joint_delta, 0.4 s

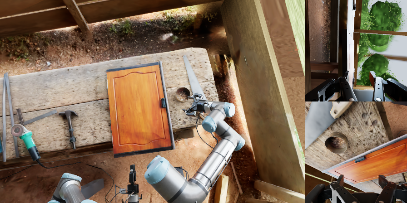R joints 35 -90 110 -94 -51 -116, 479 -519 231, 39 55 -74, -82 57 0, 87. L joints -32 -54 117 -63 -24 -93, 153 -106 66, 99 -13 0, 0 5 100, 55. Camera 227 -255 1457, 24 -4 -97, -18 -98 0

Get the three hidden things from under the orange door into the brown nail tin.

L529530502467528499499
